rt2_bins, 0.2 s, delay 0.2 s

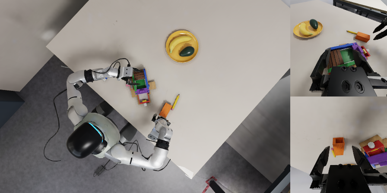R 277 -184 64, 19 11 -97, -27 96 5, 66. L 350 66 120, 55 -72 -42, -79 -61 1, 64. Camera 266 -65 1327, 3 3 -100, 71 -70 0

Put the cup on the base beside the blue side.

0 129 129 125 128 129 128 48 128 128 128 128 128 128 60
